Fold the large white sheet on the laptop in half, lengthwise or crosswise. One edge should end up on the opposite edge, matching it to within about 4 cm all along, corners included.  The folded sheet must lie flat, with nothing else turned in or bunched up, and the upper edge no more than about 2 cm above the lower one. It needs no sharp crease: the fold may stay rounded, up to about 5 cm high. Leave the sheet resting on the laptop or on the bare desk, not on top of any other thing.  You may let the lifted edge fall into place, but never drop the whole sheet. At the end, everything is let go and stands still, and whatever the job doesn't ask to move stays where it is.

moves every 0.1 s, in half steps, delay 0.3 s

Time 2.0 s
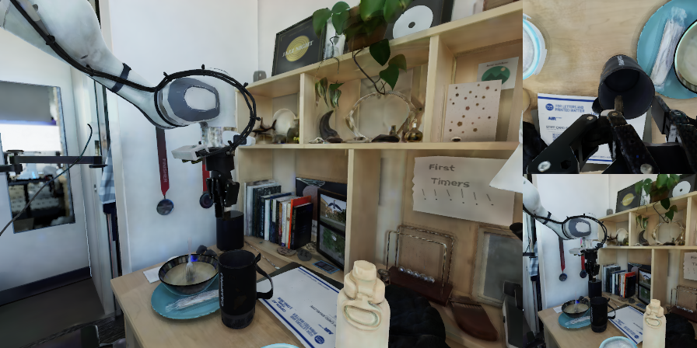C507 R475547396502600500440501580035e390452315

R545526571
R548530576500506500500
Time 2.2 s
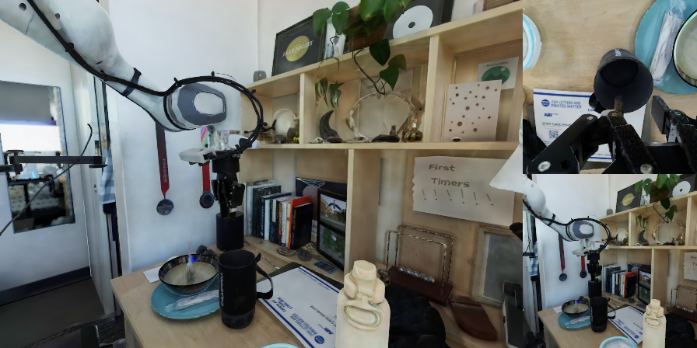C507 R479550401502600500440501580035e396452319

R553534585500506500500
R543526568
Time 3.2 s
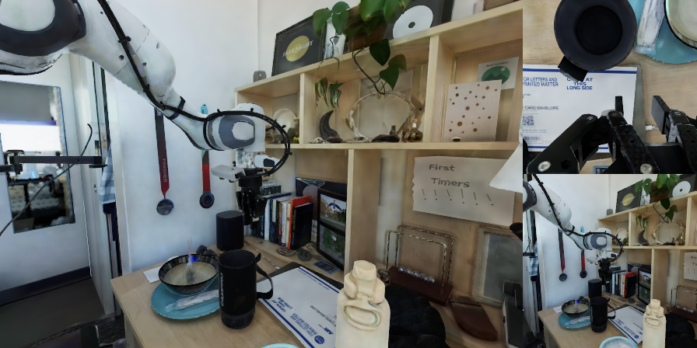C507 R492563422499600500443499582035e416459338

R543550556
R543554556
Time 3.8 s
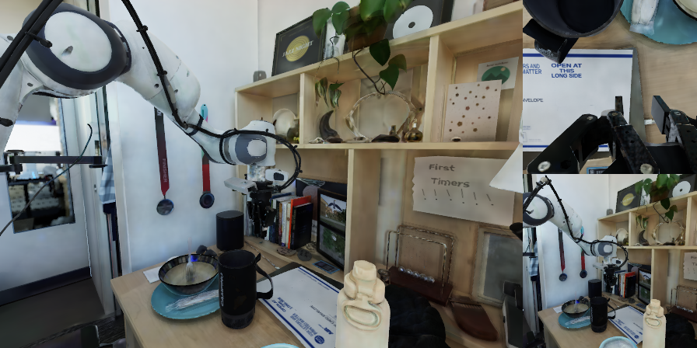C507 R499573432498600500445499583035e425467347

R527530530
R524524525499502494500
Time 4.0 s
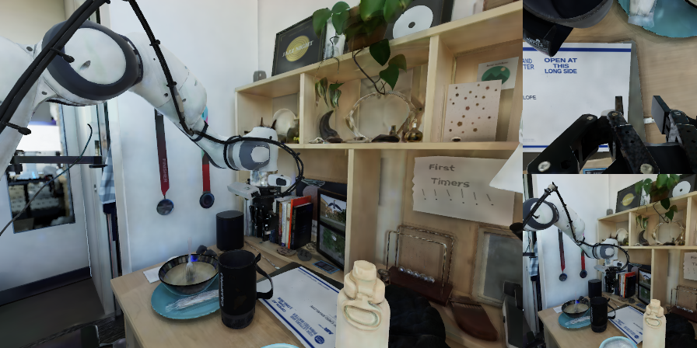C507 R501577435498600500445499583035e428470350

R522520522499502494500
R518516519500502496500
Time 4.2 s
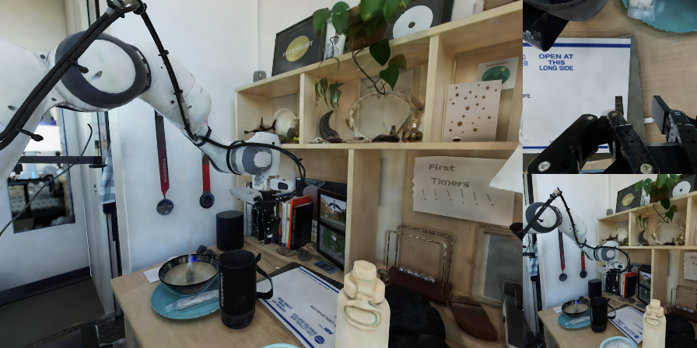C507 R502581437497600500445499583035e430473352

R517514518
R519514517
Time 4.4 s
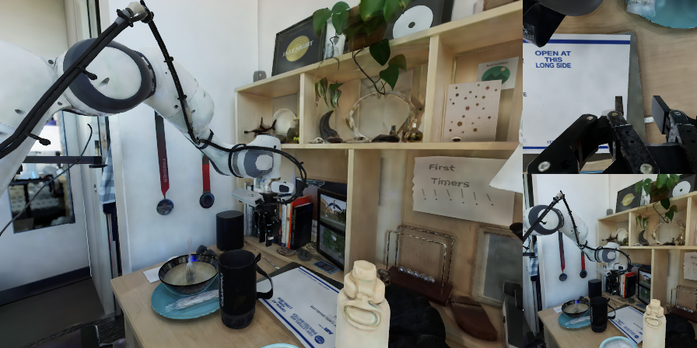C507 R503583438498600500444499583035e431474354

R519516517
R516512516
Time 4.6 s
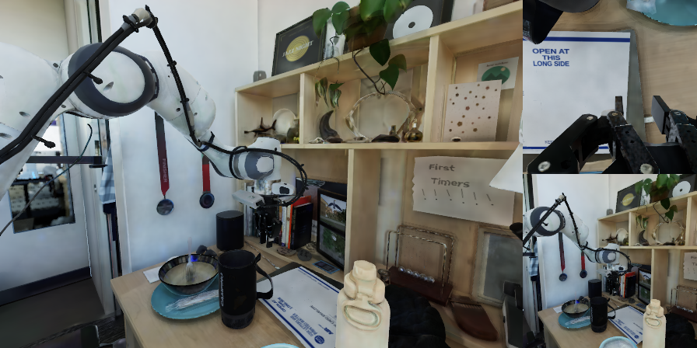C507 R504585439498600500444499583035e432475355

R514506512
R513502511500502496500
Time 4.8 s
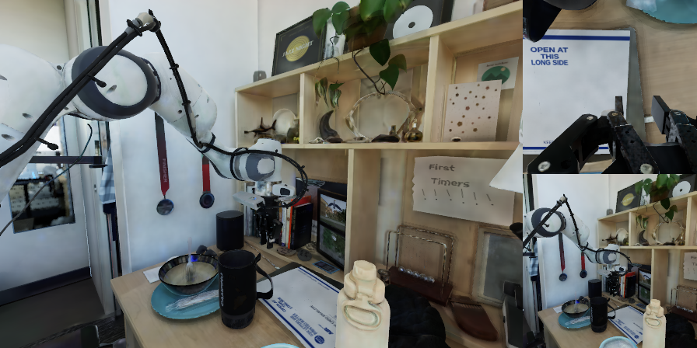C507 R504586439498600500444499583035e432476355

R512498509499502494500
R511496507499502494500
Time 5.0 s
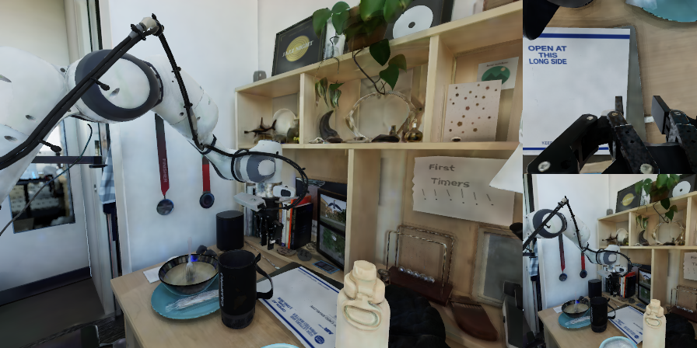C507 R505587440498600500444499583035e433477356

R510498508500502496500
R509498507
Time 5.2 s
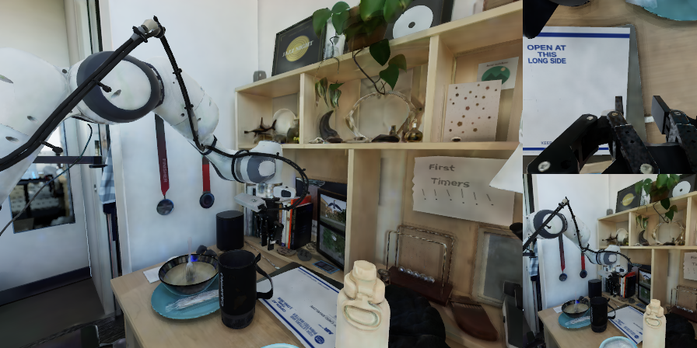C507 R505587440498600500445499583035e433477356

R507500503
R507502500
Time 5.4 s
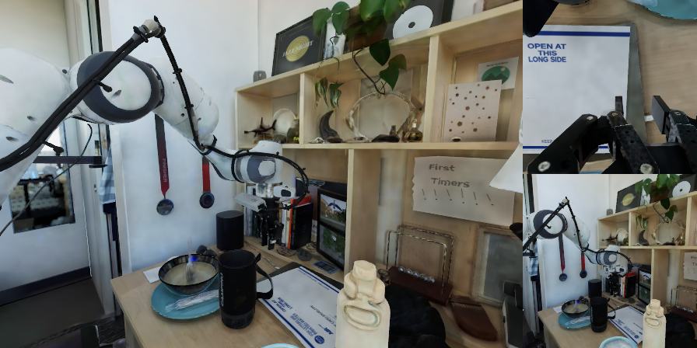C507 R505587441498600500445499583035e433477356

hold
hold
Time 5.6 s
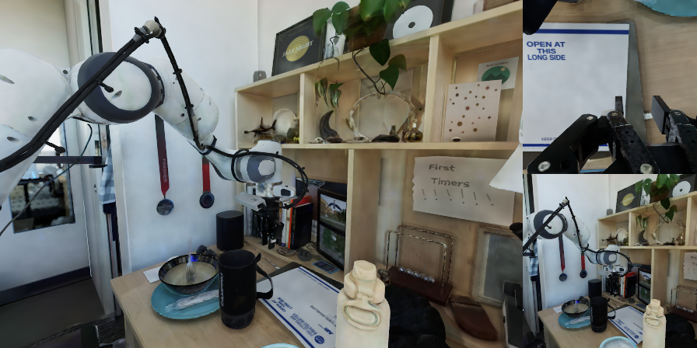C507 R505587441499600500445499583035e433478356

hold
hold
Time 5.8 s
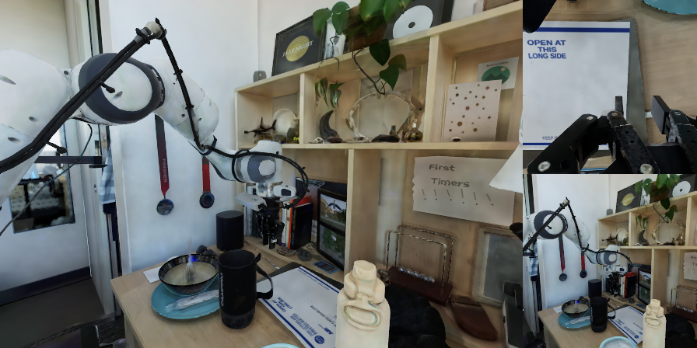C507 R506587441500600500445500584035e433478357

hold
R511524507
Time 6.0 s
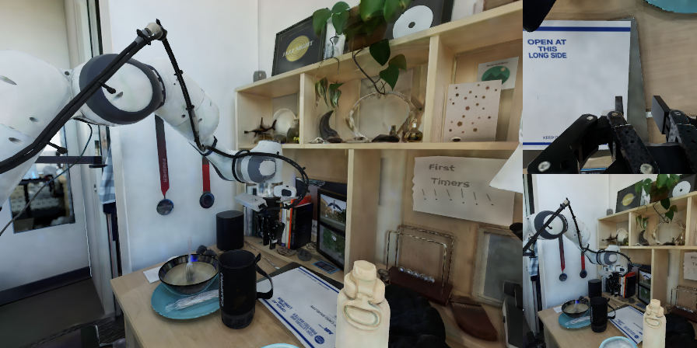C507 R506587441500600500445500584035e433478357

R525550515
R532564518
R535582519
R533590520
R528586520
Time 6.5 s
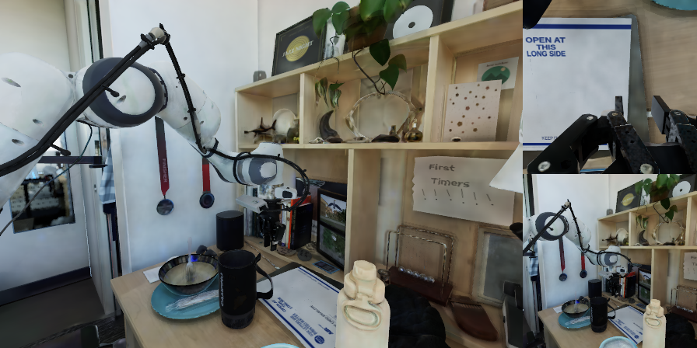C507 R508590442500600500445500584035e435480358

R524570516
R517558513
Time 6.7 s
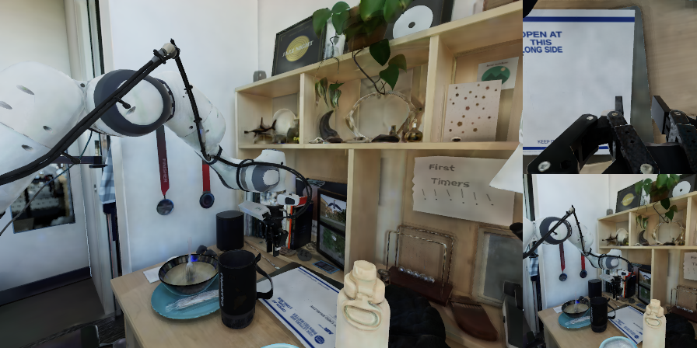C507 R509594443500600500446500584035e436483359

R512546509
R510538506
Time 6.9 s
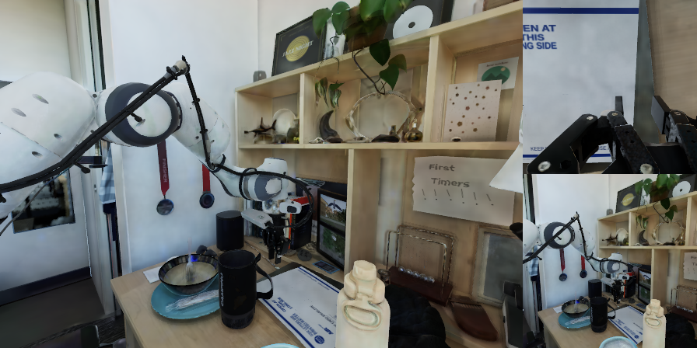C507 R511601444500600500446500584035e439487362

R508532505
R507526503
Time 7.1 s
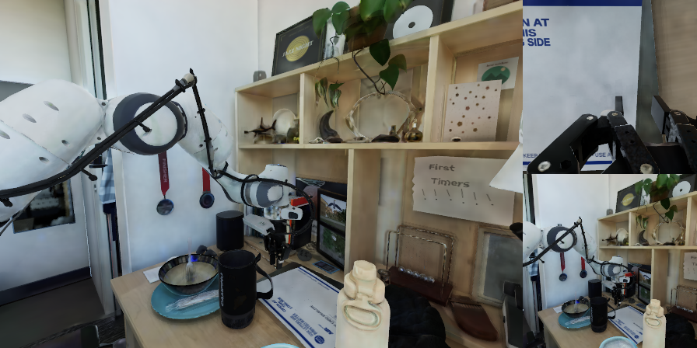C507 R512607445500600500446500584035e441491364

R505518501
R504516502
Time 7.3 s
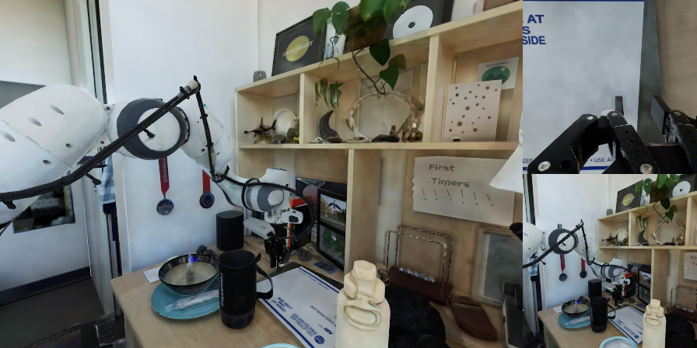C507 R513610445500600500446500584035e442493364

R503516501
R503518501
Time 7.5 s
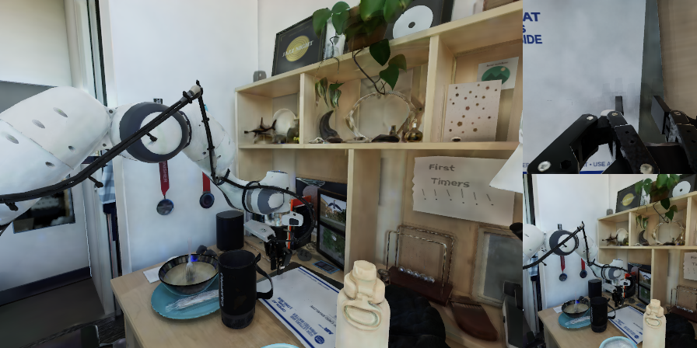C507 R513613445500600500446500584035e442494365

R503520501
R504514500500498500465
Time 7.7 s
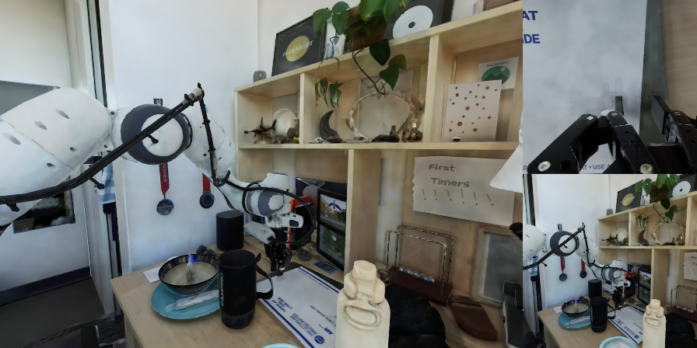C507 R513614446500600500446500584035e442495365

R504508500500498500465
R504504500500498500468
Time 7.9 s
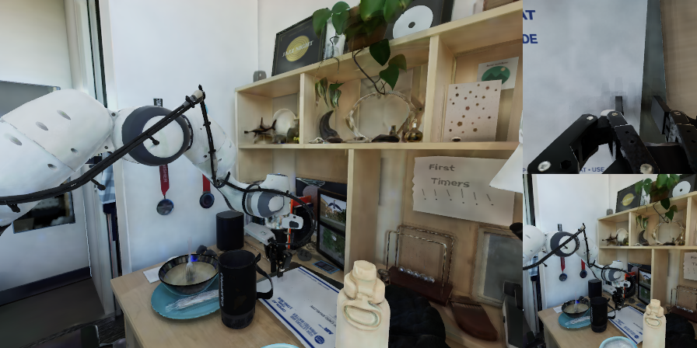C507 R513615446500600500446500584035e443496365

R503500501500498500477
R502500499500498500486
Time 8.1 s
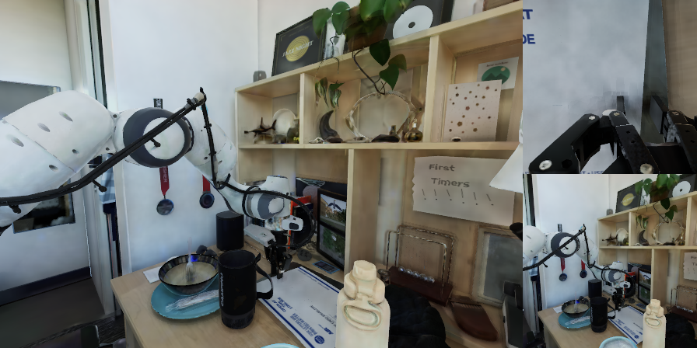C507 R513616446500600500446500584027e443496366

R502500499500498500491
R502500499500498500491
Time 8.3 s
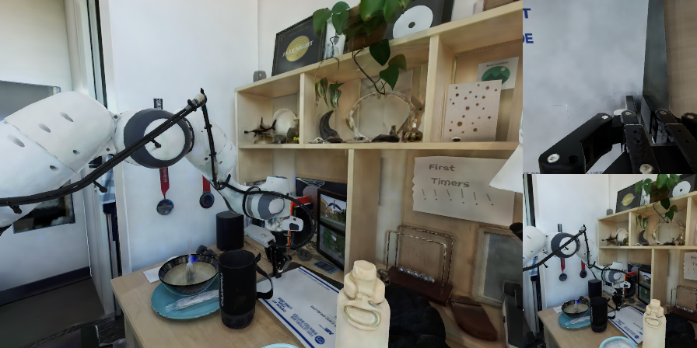C507 R513616446500600500446500584013e443497366

R502500499500498500491
hold
